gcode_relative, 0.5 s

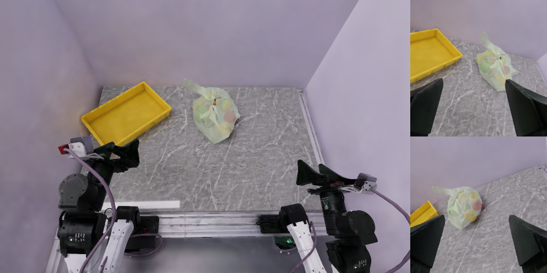R 117 -303 351, 99 -2 12, 3 -92 -40, 86. L 168 274 392, 99 -11 0, -10 -91 40, 86. Camera -145 56 970, 51 -4 -86, -2 -100 4

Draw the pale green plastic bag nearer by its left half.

T2 G91 G1 X143.3 Y-35.3 Z-8.2 A-4.8 B9.5 C3.8 S75.8
